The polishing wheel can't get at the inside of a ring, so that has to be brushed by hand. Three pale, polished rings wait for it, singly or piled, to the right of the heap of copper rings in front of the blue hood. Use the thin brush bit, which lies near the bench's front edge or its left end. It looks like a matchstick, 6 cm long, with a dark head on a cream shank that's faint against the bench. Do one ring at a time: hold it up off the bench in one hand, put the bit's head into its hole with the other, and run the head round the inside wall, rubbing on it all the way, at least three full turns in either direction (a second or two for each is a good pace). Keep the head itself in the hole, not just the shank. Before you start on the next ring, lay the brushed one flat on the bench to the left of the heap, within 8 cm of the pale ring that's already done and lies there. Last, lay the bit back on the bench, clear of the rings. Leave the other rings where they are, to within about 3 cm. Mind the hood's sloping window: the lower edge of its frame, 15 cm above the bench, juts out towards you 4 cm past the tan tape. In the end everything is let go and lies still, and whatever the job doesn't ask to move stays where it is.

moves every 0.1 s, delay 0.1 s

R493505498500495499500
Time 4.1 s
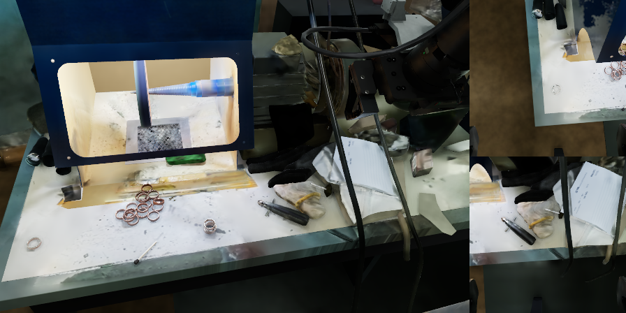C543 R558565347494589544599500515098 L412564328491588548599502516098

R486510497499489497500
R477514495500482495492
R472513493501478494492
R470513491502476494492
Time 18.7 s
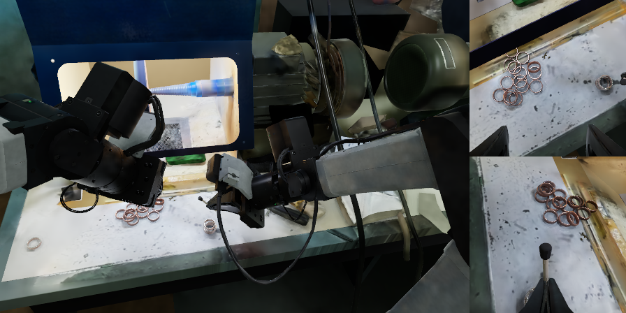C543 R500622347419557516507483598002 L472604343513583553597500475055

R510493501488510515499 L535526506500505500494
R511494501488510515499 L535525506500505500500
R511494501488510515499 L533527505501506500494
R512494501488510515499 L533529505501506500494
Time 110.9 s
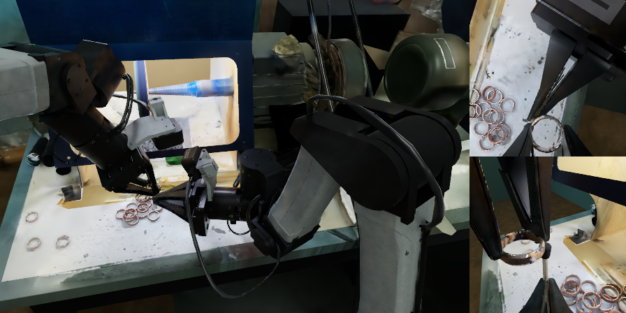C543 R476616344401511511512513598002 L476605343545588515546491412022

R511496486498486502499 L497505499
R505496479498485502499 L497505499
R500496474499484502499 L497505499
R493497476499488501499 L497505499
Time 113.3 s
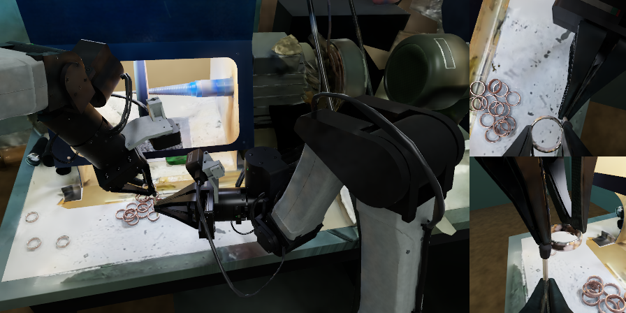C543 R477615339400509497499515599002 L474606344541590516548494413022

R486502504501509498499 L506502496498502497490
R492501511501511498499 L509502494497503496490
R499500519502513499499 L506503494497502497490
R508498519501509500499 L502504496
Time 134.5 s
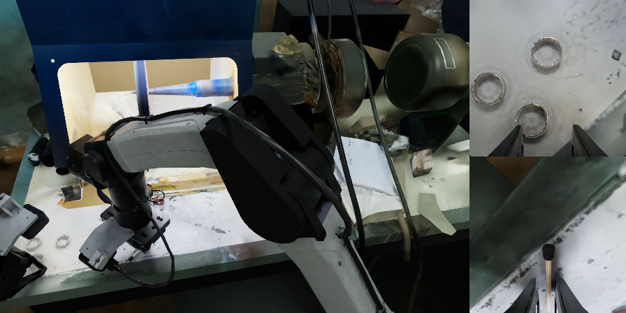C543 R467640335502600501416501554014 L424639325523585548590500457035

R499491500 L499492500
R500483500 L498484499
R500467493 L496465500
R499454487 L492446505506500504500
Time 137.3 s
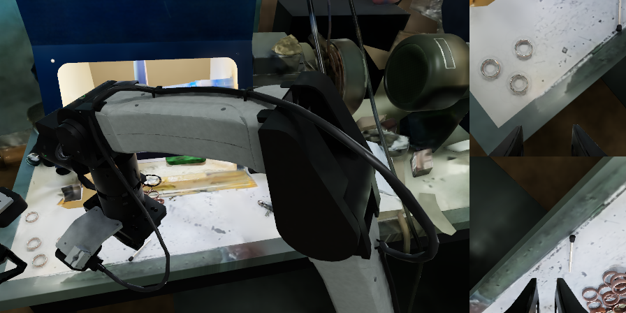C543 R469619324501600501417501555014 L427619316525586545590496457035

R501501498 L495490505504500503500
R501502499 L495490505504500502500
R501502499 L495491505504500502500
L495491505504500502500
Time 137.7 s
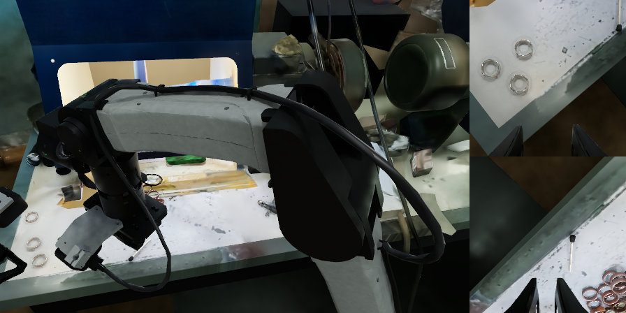C543 R469618324501600500417501555014 L427619316525586545590497457035

L495491505504500503500
L495491505504500503500
L495491505504500502500
L495491505504500502500
L495491505504500502500
L495491505504500503500
L495491505504500503500
L495491505503500502500
L495492505503500502500
L496493505503500502500
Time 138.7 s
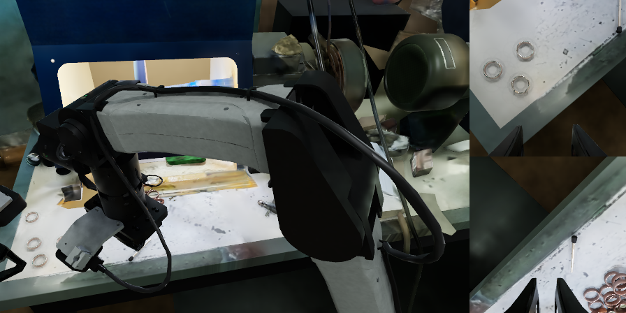C543 R469618323501600500417501555014 L427618316524585546590497457035

L497494503502501502500
L496494503502501502500
L496494504503500502500
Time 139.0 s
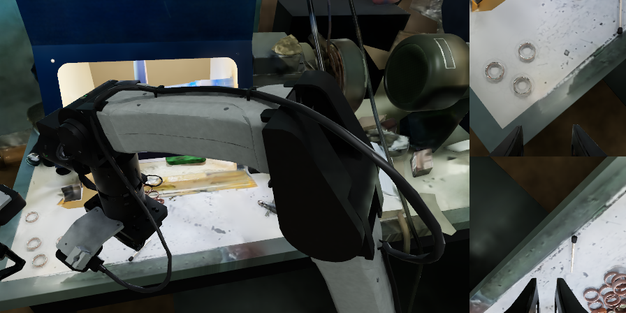C543 R469618323501600500416501555014 L427618316524585546590498457035

done
